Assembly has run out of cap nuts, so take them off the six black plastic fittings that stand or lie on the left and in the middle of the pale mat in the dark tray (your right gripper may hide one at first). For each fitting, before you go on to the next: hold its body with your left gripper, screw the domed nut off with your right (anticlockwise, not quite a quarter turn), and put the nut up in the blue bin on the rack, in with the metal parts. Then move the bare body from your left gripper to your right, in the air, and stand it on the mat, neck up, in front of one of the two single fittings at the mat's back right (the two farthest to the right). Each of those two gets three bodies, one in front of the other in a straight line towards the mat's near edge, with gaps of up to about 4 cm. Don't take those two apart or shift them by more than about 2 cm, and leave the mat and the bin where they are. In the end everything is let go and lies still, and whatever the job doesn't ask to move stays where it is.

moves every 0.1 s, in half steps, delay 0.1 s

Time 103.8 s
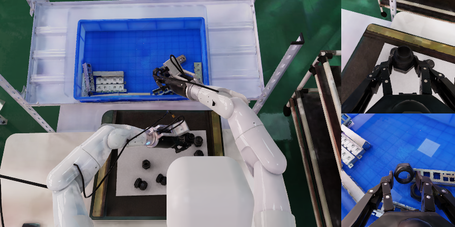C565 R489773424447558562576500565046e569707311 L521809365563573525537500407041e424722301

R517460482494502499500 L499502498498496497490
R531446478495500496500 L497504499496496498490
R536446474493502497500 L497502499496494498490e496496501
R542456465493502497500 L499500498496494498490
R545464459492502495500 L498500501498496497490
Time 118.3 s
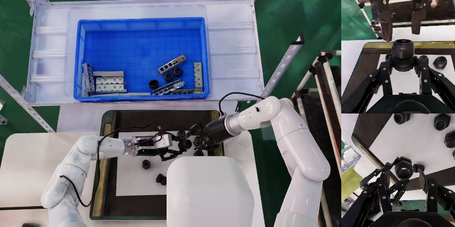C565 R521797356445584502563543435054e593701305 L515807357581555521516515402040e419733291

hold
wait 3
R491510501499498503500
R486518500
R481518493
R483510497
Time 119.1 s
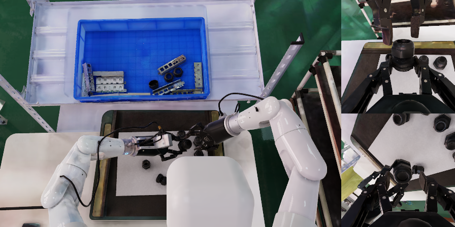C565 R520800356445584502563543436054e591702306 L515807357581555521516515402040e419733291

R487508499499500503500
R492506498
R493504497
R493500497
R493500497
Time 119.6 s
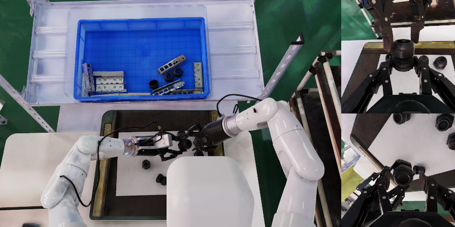C565 R519802356444583502563543435054e590703306 L515807357581555521516515402040e419733291

R494500499499500503460
R494500499499500503460
R496500498500500500460
R499500498500500500461
R499500498500498500461
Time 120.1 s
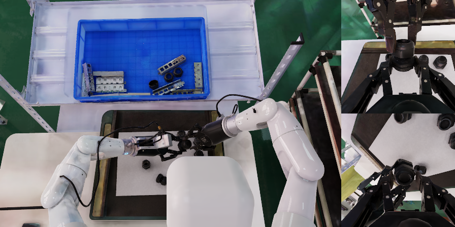C565 R518802356444583502562544435041e590704306 L515808357581555521516515402040e419733291

R499500498498498501461
R499500498525462498490
R499500498553424497490
R501502497557414496490
R501502497557416496490
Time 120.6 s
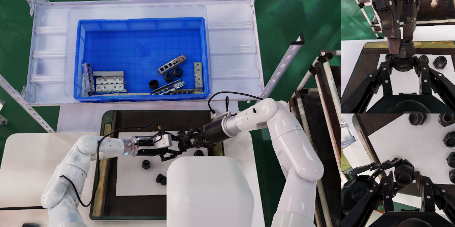C565 R518801357444583502580554476041e590704306 L515807357581555521516515402040e419733291

R501502497557416496490
R502502499557416496490
R503502498557416496490
R503504498557414496490
R506502498532452498490
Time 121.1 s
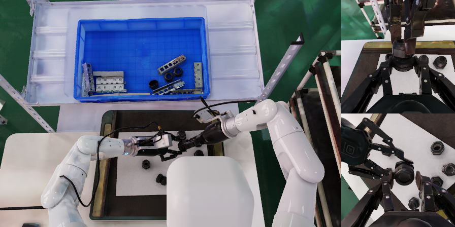C565 R517801358445583504562538569041e591705305 L515808357581555521516515402040e419733291

R506502498504492499490
R511494498
R515488497
R513490498
R507498500
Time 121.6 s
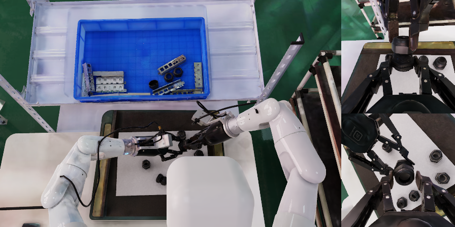C565 R519799358445583504553532579041e592705305 L516807357581555521516514402040e419733291

R504500499
R504500499
R504502499
R504502499
R504502499
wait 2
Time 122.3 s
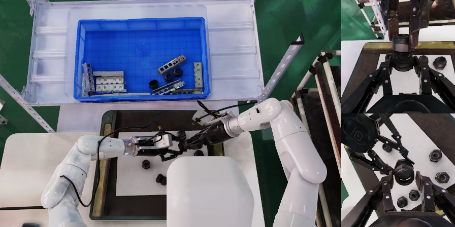C565 R519799357445583504553532578041e593704305 L515807357581555521516514402040e419733291

hold
R514484500
R526466500
R524450515503504498490
R510438529507508500490
R497434540510510501490
R495440547511510498490
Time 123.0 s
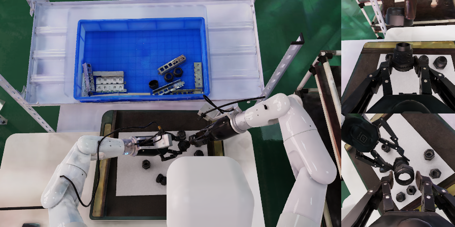C565 R524789360446584507557530577041e596699304 L515807357581555521516515402040e419733291

R491438549512510497490
R490438547512510500490
R493440548512510500490
R493440548511512498490
R490438547512510500490 L500500500502498499490
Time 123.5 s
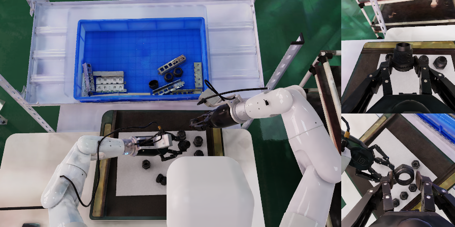C565 R524775371450584520565522573041e597690304 L515807357581555521516515402040e419733291

R489440548512508500490 L500500500501498497490
R488446551511510498490 L498504497498496497490
R484448556512512497490
R483460561513510498490 L499500498499496496490
R481468565512508500490 L498500501499496496490
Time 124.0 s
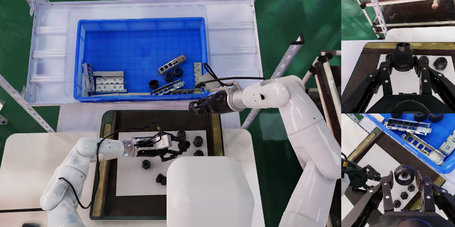C565 R523762384455583532573513567041e594683305 L515807357582553523518514403040e418734290

R480480568509510499490 L497502499499496496490
R476484569511510498490
R476492569512510500490 L497502499499496496490
R477496570512510500490
R476510566509510499490 L496504501501496497490
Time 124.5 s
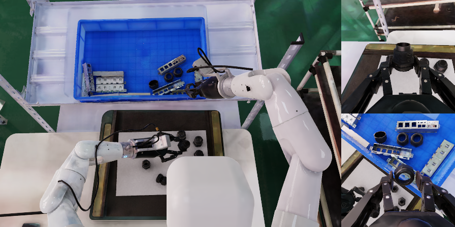C565 R520759402461581544579505561041e584682309 L515807357583550524521513403040e417736288

R474520562509510499490 L497502502501496497490
R479536552509508499490 L498502501499496496490
R481546544507508500490
R485550531504506499490 L501502497498496497490
R484544527506504501490 L502498496499496496490
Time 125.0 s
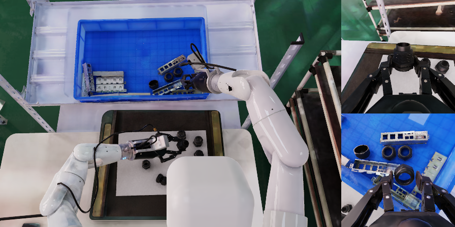C565 R518768415467579552584500554041e574687312 L514808358583549527524512404040e417737286

R487530516
R492520505 L496502501499496496490
R491504504501500502515 L498500501499496496490
R491500501501500502515
R492478491499498503512 L501500497499498496490
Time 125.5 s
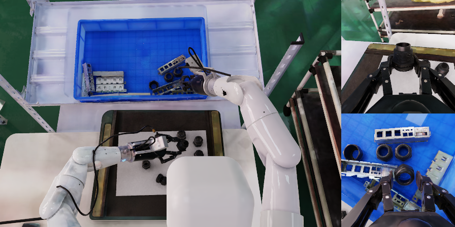C565 R517774418468578554585499552046e573691313 L514808357584546529526511404040e416739284

R495456482499496506500 L498498501499496496490
R500440471500494507500 L501502497499496496490
R502440463500494507500 L500500500499496496490
R506454451497492507500 L496502501499496496490
R506464443497490509500 L497502502499496496490
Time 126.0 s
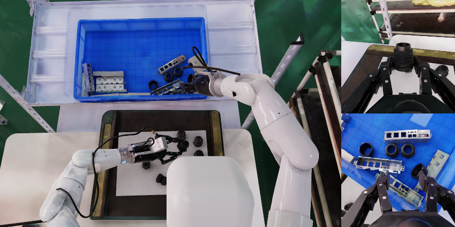C565 R518764410463577551583502556053e582687310 L514807357585544530529510405040e416740282

R509478437497490509500 L497502499499496496490
R511486436498492508500 L501500497499496496490
R508496432497492509500
R507504433497490509500 L497500502499496496490
R505512435498490511500 L495498503499496496490
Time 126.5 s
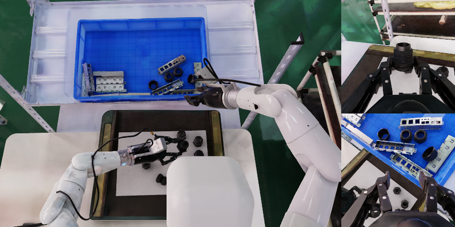C565 R521762394454576545577509563053e599687303 L514807357585542532531509405040e416742281

R502518437498490511500 L497500499499496496490
R500528442495490510500 L500498500499496496490
R495532446495490510500 L497500502499496496490
R492538448497492509500 L495500503499496496490
R492542451498492511500 L498500501499496496490
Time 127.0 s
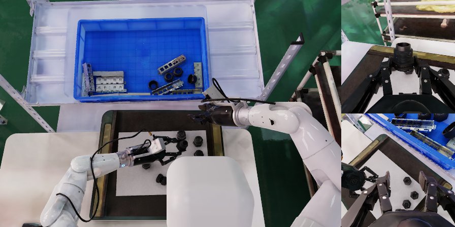C565 R523770378445574538570517569053e610695295 L514807357585539534534508406040e416743279

R491542453498490511500 L500500500499496496490
R494542454495492510500 L500500500499496496490
R492540455497494509500 L498500501499496496490
R493542457497494509500 L497500502499496496490
R489544457497492509500
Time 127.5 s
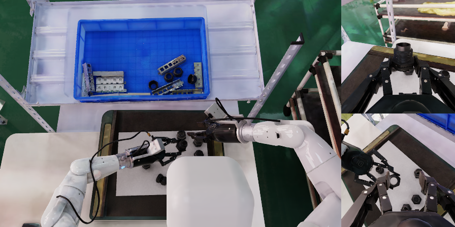C565 R522783365437571531562523575053e615705288 L513807358585537536537506407040e417744277

R488542463497494509500
R490524481497498507500
R484520494499500506500
R477520501
R473526496
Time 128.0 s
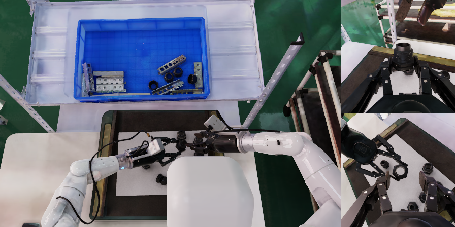C565 R520793358433569526558527577053e615712285 L513807357586536537537506407040e417745277

R479518501499498503500
R483514504
R483508504
R481506503
R483504507
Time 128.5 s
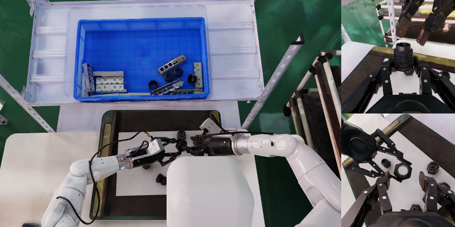C565 R517798357432569525557528577053e613715286 L513807357586536537538506407040e417745277

R484506505
R487508506
R489506505
R491500504
R493496504
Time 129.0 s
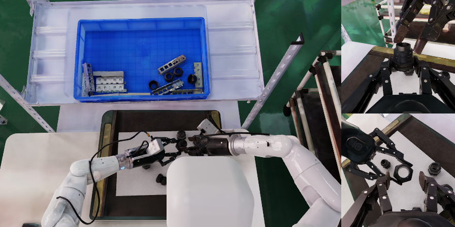C565 R515801358432569525557528577053e611717287 L513807357586536537538506407040e417745277

R493494504
R492494503
R492494503
R495496503
R497498502
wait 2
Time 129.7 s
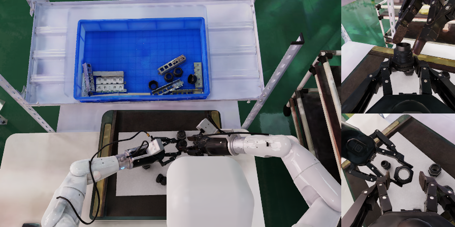C565 R514801358432569525557528577053e611717287 L513807357586536537538506407040e417745277

R497500502501502502500
R493502504
R497504502
R498502504
R498502501503500501460
R500502500503500501460
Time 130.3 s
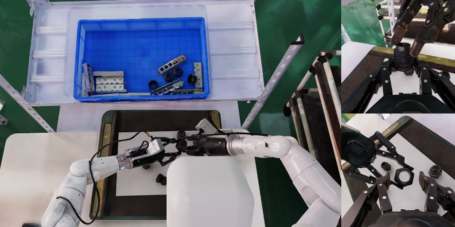C565 R513801359431568526557528577048e611718287 L513807357586536537538506407040e417745277

R502502499500500500460
R503500501500500500465
R501500502500500500465
R500502500500500500465
L500500500500500500522
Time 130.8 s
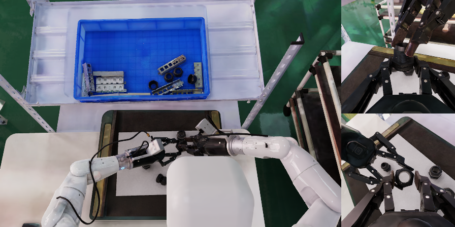C565 R513801359431567526557528577036e611718286 L513807357586536537537506407040e417745277

L499500498500500500522
L486494493500500500520
L471490488500500500507
R501506504502498496490 L450488482500498500500
R500512507503494493490 L440486477499496498500
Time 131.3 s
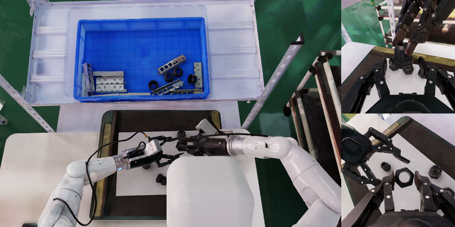C565 R513802359431568526557528577036e610718287 L510805356586536537538506408061e414745274

R498518511504490488490 L435506485499486498500
R498524511505488485490 L436526494498476497500
R498532516507486481490 L439546490497470495500
R499540517509484477490 L438556486497468495500
R496544519509482477490 L441558476495468496500
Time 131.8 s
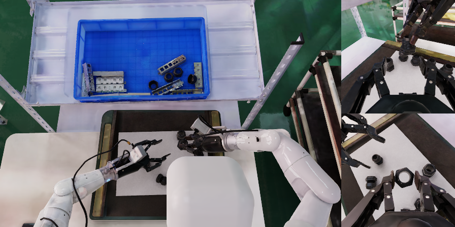C565 R514808363439575524552516584036e604717293 L495808355579532552554505416061e408747259

R498548518508482476490 L445554471493470497500
R499550517507484478490 L448550465493472497500
R497552514507484481490 L444548462494474499500
R498558508503490486490 L448546457494476499500
R496556505502494492490 L451542458494476499500
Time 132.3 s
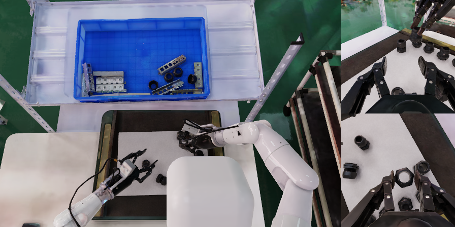C565 R514821368451584522541501591036e591718301 L480818350564532570573503432061e410752239

R497536499 L473530470494486499500
R497528499 L481530474494490499500
R497530502 L476528482497490499500
R496532498 L479532478494490499500
R494522499 L486522483497492499500
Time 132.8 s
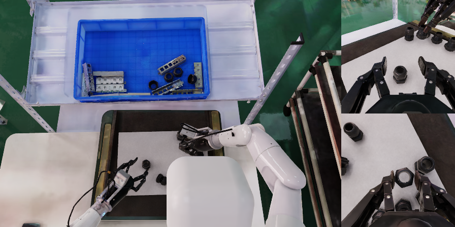C565 R514832368453586521539499592036e585722302 L472826343555534577581500442061e413755228

R494516502 L495520492
R496514501 L499522496
R496510501 L502518499
R496510501 L501512502
R496510501 L503512501
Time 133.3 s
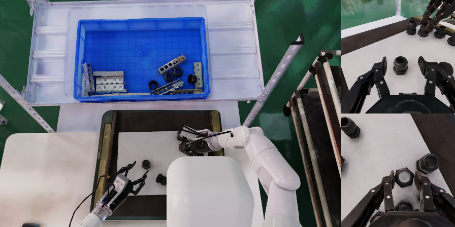C565 R514836368453586521540499592036e582725301 L470831342552535578583500444061e417756228

R496510501 L501512502
R496508501 L501512502
R494504499 L501506502
R496500501 L504500502
R497498502
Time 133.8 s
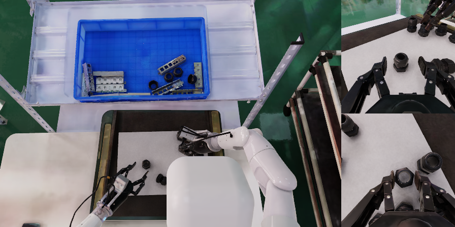C565 R514838368453586521540499592036e580726301 L470833341552535578583500444061e418758230

R496498501
R496498501
R497498499
hold
hold
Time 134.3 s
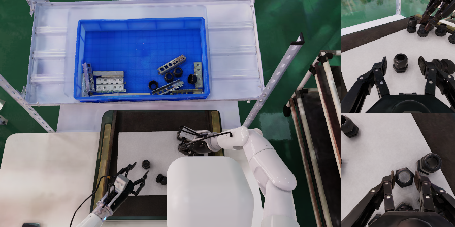C565 R514838368453585521540499592036e580727301 L470833342553534578583500444061e419758230

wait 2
R499506498 L508522512498500501500
R496512498501498502490 L514542522497500502500
R495512496 L521546529497500502500
R495508496 L524542532497500502500
R494504499 L518532524
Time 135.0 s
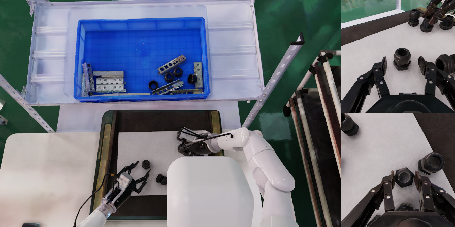C565 R513840367452585521539499592036e579728301 L472842346551538577583500444061e423761237

L513522516
L507514507
L503506505
R498500501500500500520 L501500502501500497460
R498500501500500500520 L501498502499500498460
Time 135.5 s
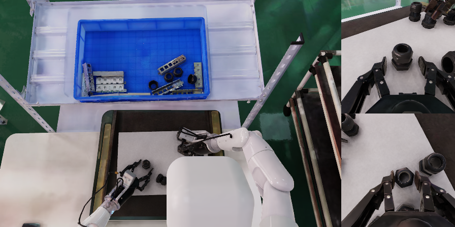C565 R513840367452585521539499592037e579728301 L474847348552538577583500444056e429763247

R500500500500500500517 L499498503500500500460
R500500500500500500505 L498502497500500500464
L497504495500500500464
L501498502500500500464
hold
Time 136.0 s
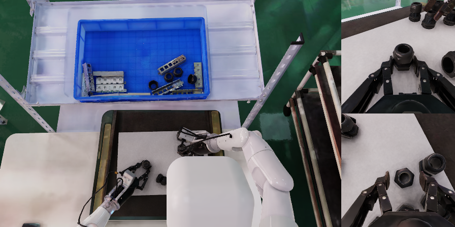C565 R513840367452585521539499592055e579728301 L474846348552538577583500444036e429763248

R500478500 L498502497
R500454500 L497504495
R508438505502502499500 L504478502501502502490
R514434503498506497500 L503460505499504503490
R521444499491514497500 L502448499501508504490
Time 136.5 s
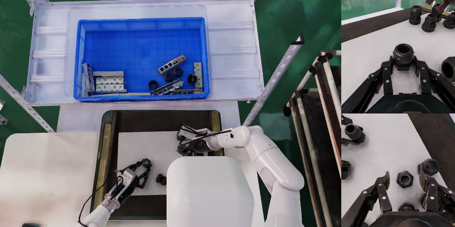C565 R512830367452585521541501591055e585723301 L475843349552538576583499444036e426762244

R524452496483522497500 L501444497499510506490
R529464493481526496500 L513444508500512507490
R527466494481528496500 L523450516503514508490
R529470493478528495500 L534460526503516508490
R529470493478528495500 L543466536503516508490
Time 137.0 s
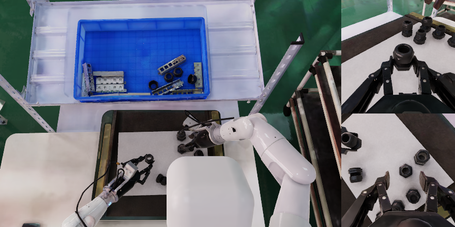C565 R518819366458589517562514578055e588712305 L479831351558541570576502436036e414755240

R522468493478530495500 L549472542503516508490
R522468490478530495500 L552478543504518507490
R522470493481526496500 L552480543504518509490
R520474494482524498500 L557482539503518508490
R511486495472558504500 L558478538504520509490
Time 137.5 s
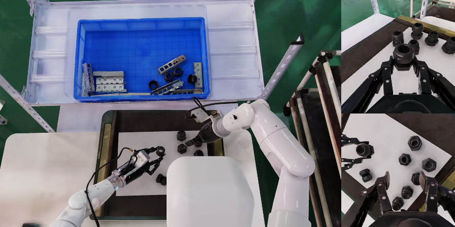C565 R524811364465593510580525555055e585703308 L492827358566545561565507424036e412751256

R502496496462592508500 L560482537501520509490
R501502497461598509500 L565478534500522512490
R498498501462598508500 L566478531500522512490
R501498502462598508500 L564474525501526516490
R501500502463598510500 L566474517499530517490e529442598
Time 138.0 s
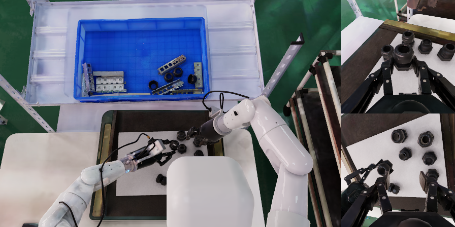C565 R525810362465593507587536465055e583701309 L507826364571553546548511413036e415744276

R501484502479554504500 L558456512501530516490
R503468501496510501500 L549444509500526514490
R499456503 L538434504502526513490
R502458499 L534428501502524511490
R503462501 L527436501503518508490
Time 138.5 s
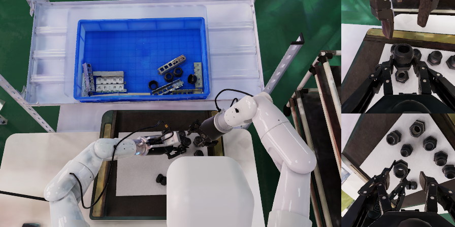C565 R525804362464593507569532435055e584697309 L518816364571564528525514404036e421730295

R502466499 L523448502502514506490
R502482499 L516470499499508503490
R500494500 L508486502
hold
hold
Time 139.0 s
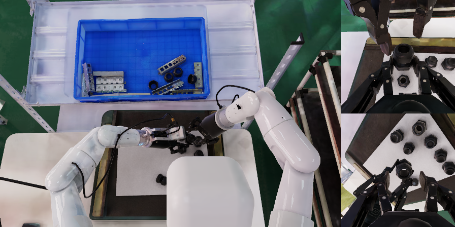C565 R525799363464593507569532435055e584694310 L521808364571567522517515403036e423722301

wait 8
R496510498500500500492
R492518498500500500492
R493518500500500500494
R495510503
R498508504
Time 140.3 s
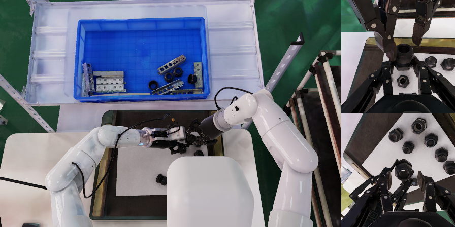C565 R524801362464593506569531434048e584695310 L522808364571567522517515402036e423722301

R497506502
R498504501
hold
R501504502
R501504502500498500460
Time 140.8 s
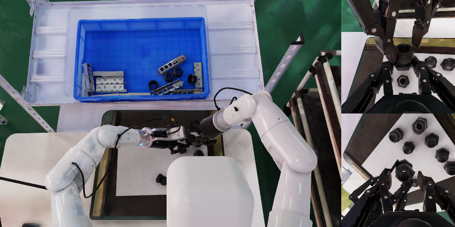C565 R523802362464593507568531434048e583696310 L522808364571567522517515402036e423722301

R499502503500498500460
R497500499499500498466
R499500498500500500467
R499500498500500500467
R499500498500500500467
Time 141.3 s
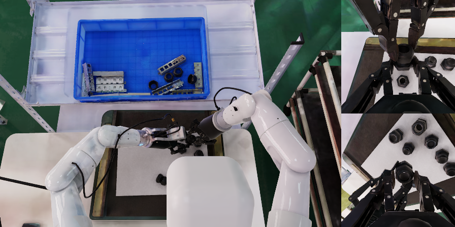C565 R524802362464593507569531435035e583696310 L522808364571567522516515402036e423722301

R498500501517456496490
R498500501533414493490
R499500498537406490490
R499500498537406490490
R499500498536404493490
